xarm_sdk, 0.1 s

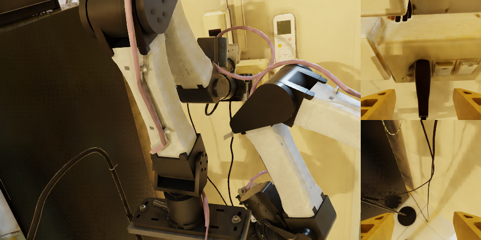R 186 146 1078, 60 54 -59, 67 -74 1, 55. L 364 195 1370, 93 -1 -37, -2 -100 0, 55. Camera -403 -8 1687, 81 39 -44, 34 -92 -18
right.set_servo_cartesian([186.1, 146.1, 1077.9, 179.4, -53.6, 42.6])
right.set_gripper_position(495)
left.set_servo_cartesian([363.9, 195.3, 1369.9, -179.4, -68.1, -1.6])
left.set_gripper_position(497)

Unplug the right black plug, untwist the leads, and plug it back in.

right.set_gripper_position(486)
left.set_servo_cartesian([375.3, 196.4, 1374.9, -180.6, -69.1, -0.5])
